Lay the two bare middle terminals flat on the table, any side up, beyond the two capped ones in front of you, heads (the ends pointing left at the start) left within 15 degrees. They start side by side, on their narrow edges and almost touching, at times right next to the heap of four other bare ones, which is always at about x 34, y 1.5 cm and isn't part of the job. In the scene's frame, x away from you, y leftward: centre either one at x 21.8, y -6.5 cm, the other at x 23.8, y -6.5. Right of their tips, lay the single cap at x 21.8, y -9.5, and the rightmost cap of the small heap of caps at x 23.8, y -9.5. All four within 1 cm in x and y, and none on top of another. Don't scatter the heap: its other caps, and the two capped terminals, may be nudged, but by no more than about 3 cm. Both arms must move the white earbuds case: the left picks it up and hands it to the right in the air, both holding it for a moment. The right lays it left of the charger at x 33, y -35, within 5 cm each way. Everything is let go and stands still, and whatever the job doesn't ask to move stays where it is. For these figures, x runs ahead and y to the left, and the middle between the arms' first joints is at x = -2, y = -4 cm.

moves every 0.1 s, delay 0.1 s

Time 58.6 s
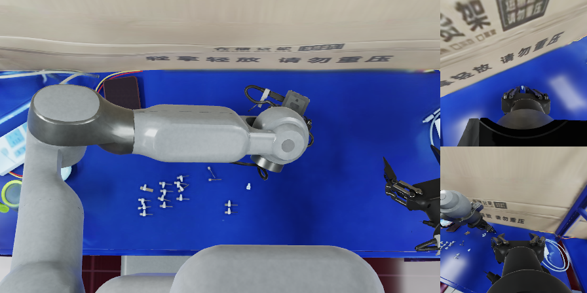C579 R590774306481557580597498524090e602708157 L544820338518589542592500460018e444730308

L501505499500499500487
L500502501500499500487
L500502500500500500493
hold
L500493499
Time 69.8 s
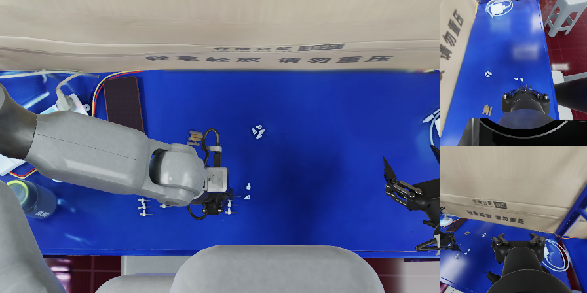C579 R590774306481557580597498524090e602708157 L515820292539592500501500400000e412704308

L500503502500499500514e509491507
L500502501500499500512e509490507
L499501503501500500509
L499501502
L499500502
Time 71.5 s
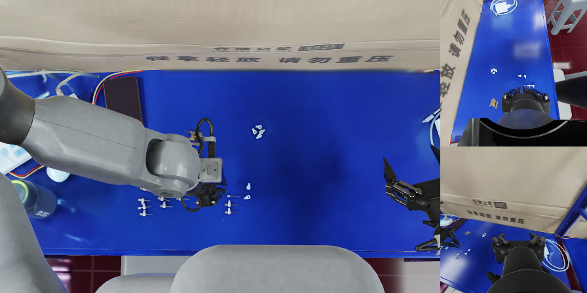C579 R590774306481557580597498524090e602708157 L509815297536593501503500400011e415690311

L477505515500499503500e505477502
L488508510e516481508
L493506505
L496503502
hold
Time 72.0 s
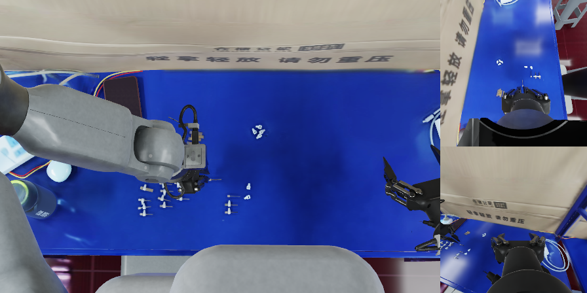C579 R590774306481557580597498524090e602708157 L501817302533594502504500400011e417682312

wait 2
L506504498
L511508496
L510509497e521501509
L506508498e521496509
L501507502
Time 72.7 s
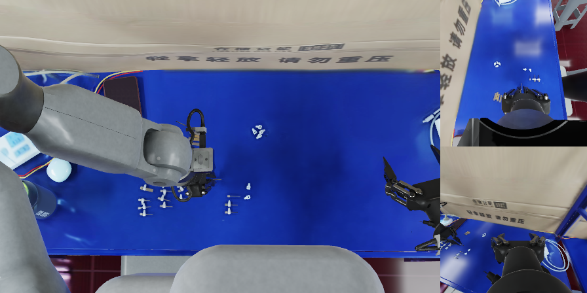C579 R590774306481557580597498524090e602708157 L505820301533594501504500400011e422684314

L500508501
L500506500500500501488
L500503499500500500488
L500501500500500500495
L500501500e507496502
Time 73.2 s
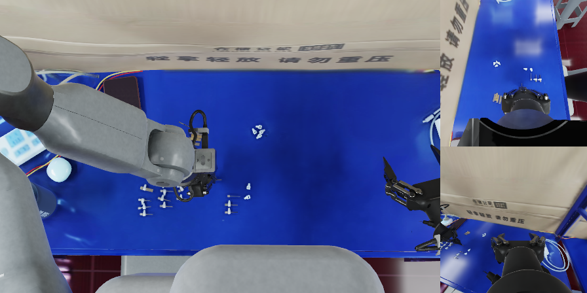C579 R590774306481557580597498524090e602708157 L505822301533594501503500400000e425684315

L500493500e506488502
L500484500
L506483498
L512486495
L509492496
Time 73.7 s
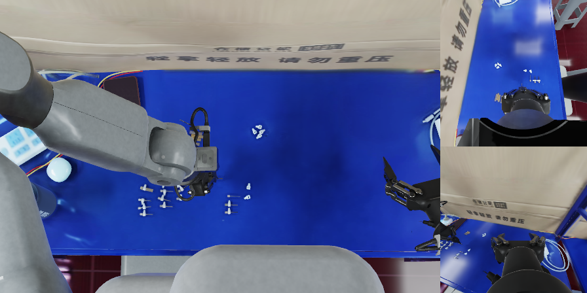C579 R590774306481557580597498524090e602708157 L506817301532595501504500400000e426680315

L504496498
hold
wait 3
L510502497
L519503493500502500500
L518509493
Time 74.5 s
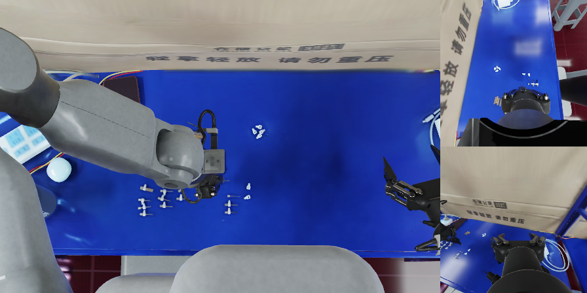C579 R590774306481557580597498524090e602708157 L510816299533595501503500400000e428680315

L512514497
L505513499
L502508500
L500506502
L500505501
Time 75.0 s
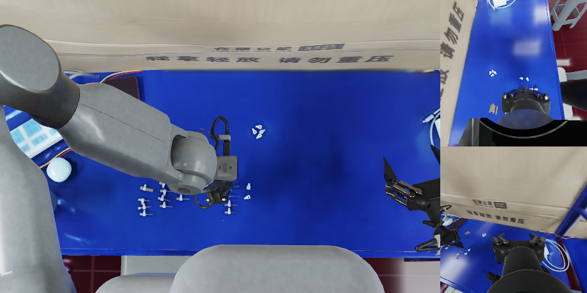C579 R590774306481557580597498524090e602708157 L514820297533594501502500400000e433685317

L500503500500501500514
L500502500500501500512
L500501500500500500509
hold
hold
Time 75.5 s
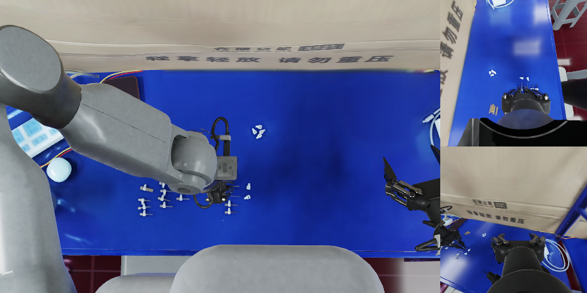C579 R590774306481557580597498524090e602708157 L514821298533595501501500400011e433685317

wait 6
L498489501500499501500
L496478501500498501500
L481470504499495504540
L465470504497492508540
L450480506497490509540e484461489
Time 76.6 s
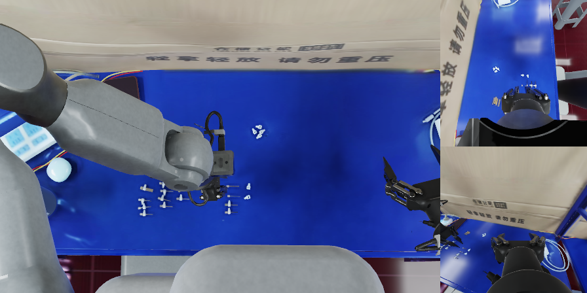C579 R590774306481557580597498524090e602708157 L508813299528596501507499400033e429678315

L441490505498490509525e486463488
L433496505497489510514
L435496504497489510505
L434496505497489510500e491470486
L435495504497489510500e498468487
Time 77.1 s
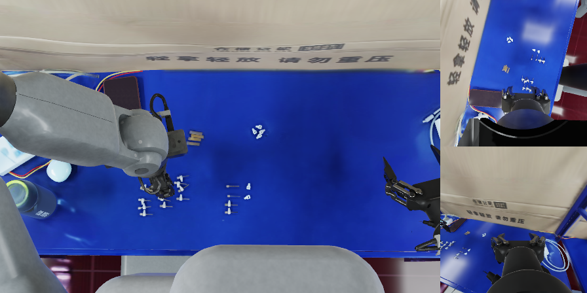C579 R590774306481557580597498524090e602708157 L477809303511599500527497404067e419663309

L432495507498490510500
L433496506497489510500
L433496507497488510500e502479491
L435495508497489510500e510478495
L440497508498491509500
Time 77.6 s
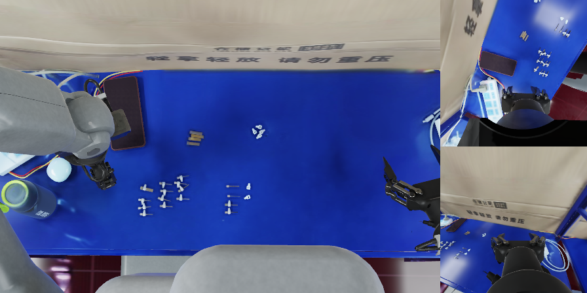C579 R590774306481557580597498524090e602708157 L444808306494600495546498411067e416652303

L449501506499492507500
L463507502499496504500e507500503
L474511500e510503507
L485507498
L494502498
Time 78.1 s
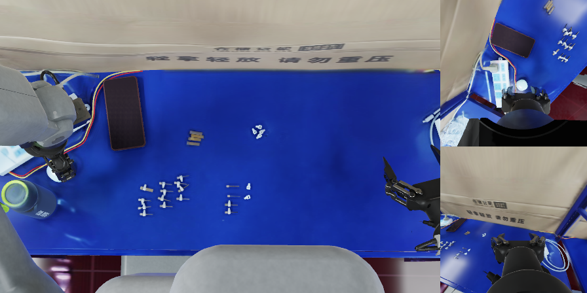C579 R590774306481557580597498524090e602708157 L424810308486599493553501415067e418650303

hold
hold
L500509497500500500494
L498519494500500500494
L498520493500500500495
L498516496
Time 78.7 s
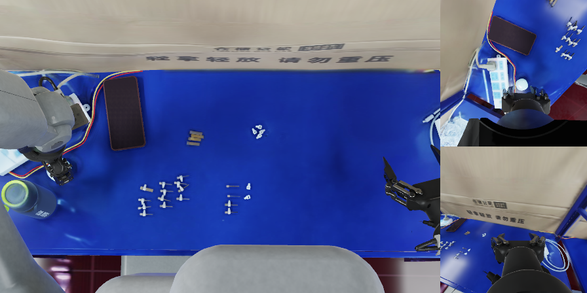C579 R590774306481557580597498524090e602708157 L422815307486599493554501416062e418654305

L499514499
L499514499
L499508500500500500479
L500502501500500500479
L501500501500500500486
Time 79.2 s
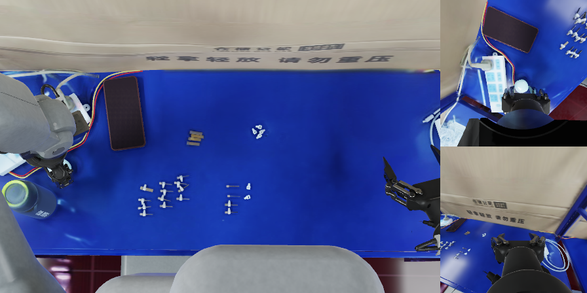C579 R590774306481557580597498524090e602708157 L421821306486599493554501416052e417660307

L501500501500500500491
L501500500500500500491
L500500500500500500491
L501491501
L503481502
L503478502
L503479500
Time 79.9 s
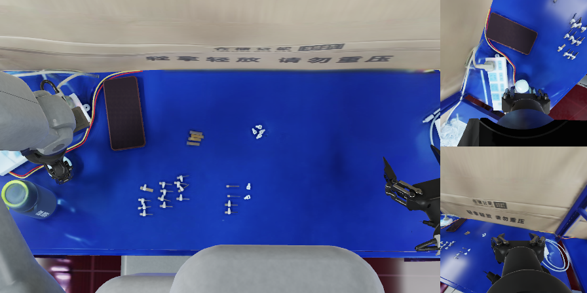C579 R590774306481557580597498524090e602708157 L422816307486599493554502416049e417656306

L501488499
L500496499
L499499498
hold
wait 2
R489504499503497499484 L512498501501500498490
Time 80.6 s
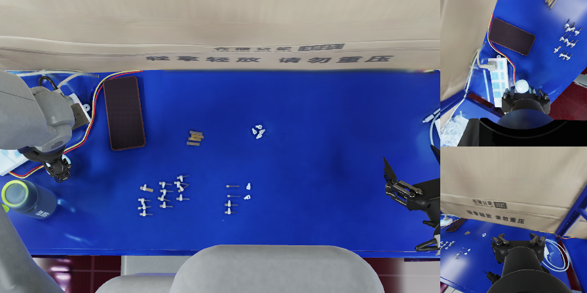C579 R590774306481557580597498524090e602708157 L423812307486599493554502416049e418652304

R477507498505495498484 L523497503502500497490
R467514495506493498488 L541495506503500495490
R462514495508492498500 L552494507504500494490
R461517494507492499500 L558493507504501494490e519496507
R461516495507492499500 L560493506504501493490e520497507
